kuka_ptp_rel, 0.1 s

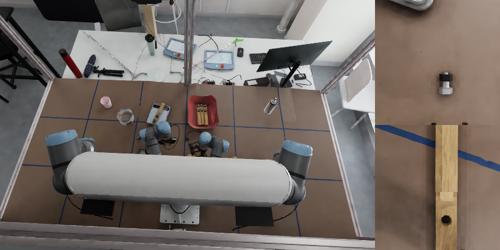R joints 24 -61 99 -86 107 -36, 353 -135 30, 0 -1 -100, 94 33 -1, 41. L joints -29 -126 -98 -88 -109 -76, 396 123 69, 0 0 -100, 12 -99 0, 34. Camera -155 -25 1609, 42 0 -91, 4 -100 2

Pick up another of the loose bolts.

R: PTP_REL {A1 0.91, A2 -0.81, A3 1.70, A4 -1.10, A5 0.61, A6 -0.72}
R: GRIP(40.5)
L: GRIP(34.0)
